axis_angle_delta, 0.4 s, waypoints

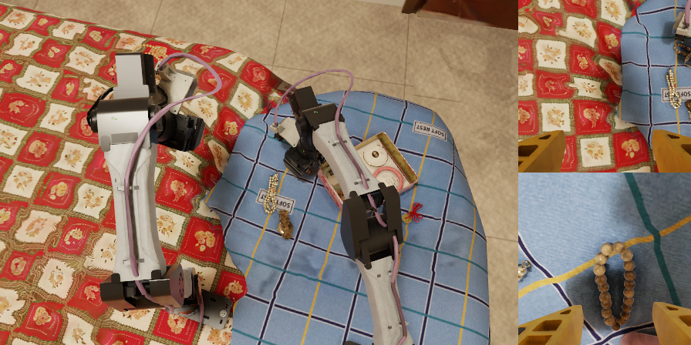R 411 79 39, 6 8 -99, 91 -42 2, 47. L 271 311 322, 48 -2 -88, -2 -100 1, 58. Camera -68 33 1070, 37 13 -92, 32 -95 0

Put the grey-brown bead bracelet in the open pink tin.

right position: 0.0 0.4 -2.5; rotation: 0.33 -0.40 -0.85 0.9; gripper: 4.8
left position: 0.0 0.0 0.0; rotation: 0.79 -0.40 0.47 0.1; gripper: 5.8
